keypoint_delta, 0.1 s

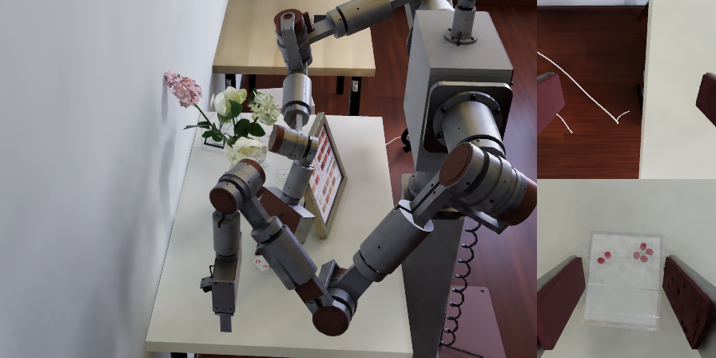R -4 1250 1374, -34 90 -27, -62 0 79, 49. L -84 1140 1089, -2 100 1, 6 -1 100, 84. Camera 1289, 0 59 81, 100 0 0

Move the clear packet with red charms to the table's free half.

R500505500497499503503499496 L500500500500500500500500500
